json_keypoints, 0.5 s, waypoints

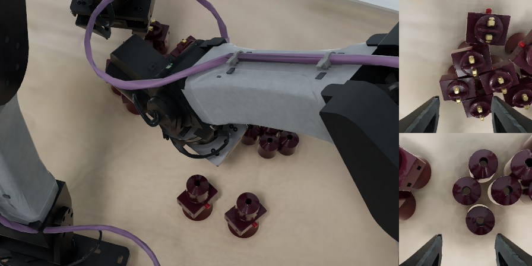R 227 71 56, 42 -9 -90, -40 -91 -9, 44. L 318 227 111, 8 -1 -100, 10 -99 2, 45. Camera -117 2 711, 45 12 -89, 25 -97 0
{"right": {"points": [176.5, 82.2, 164.4, 240.0, 99.9, 59.2, 214.2, 41.8, 53.2]}, "left": {"points": [307.9, 228.2, 230.1, 321.2, 194.4, 111.2, 314.5, 259.3, 109.9]}}

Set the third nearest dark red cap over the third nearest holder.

{"right": {"points": [181.7, 78.8, 161.9, 247.0, 92.1, 57.0, 220.3, 33.6, 52.8]}, "left": {"points": [307.6, 228.3, 234.7, 323.8, 194.6, 116.2, 317.8, 258.6, 114.6]}}
